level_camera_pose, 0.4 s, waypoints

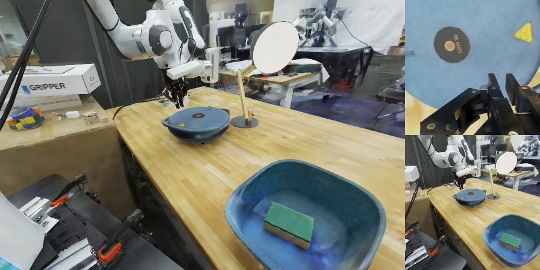R -118 257 754, 8 99 12, -75 14 -65, 17. Camera 423, -3 48 88, 100 6 0
R470564439508599512425514435017

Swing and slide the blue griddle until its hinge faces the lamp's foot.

R476569459513597520417522448009
